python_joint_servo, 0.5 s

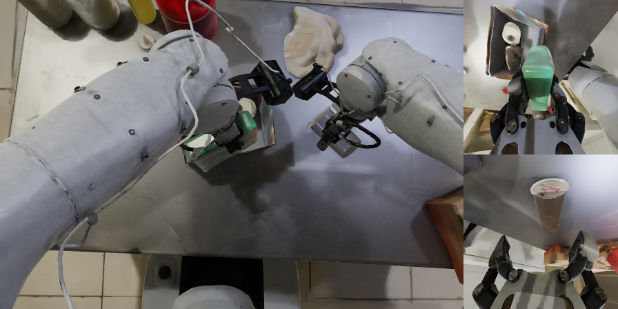R joints -148 65 124 -80 31 -8 68, 426 -255 121, -19 -10 -98, 67 -74 -6, 120. L joints 125 94 -123 -87 -62 -24 -46, 393 -9 245, -8 -21 -97, -87 -46 17, 31. Camera 299 2 861, 9 -2 -100, 2 -100 2
right.servo_j([-2.577, 1.126, 2.171, -1.404, 0.548, -0.132, 1.180])
right.gripper.move(0.120)
left.servo_j([2.179, 1.643, -2.144, -1.520, -1.085, -0.426, -0.801])
left.gripper.move(0.031)

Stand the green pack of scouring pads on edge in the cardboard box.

right.servo_j([-2.624, 1.220, 2.105, -1.320, 0.521, -0.195, 1.184])
left.servo_j([2.176, 1.705, -2.146, -1.492, -0.987, -0.472, -0.814])
left.gripper.move(0.000)
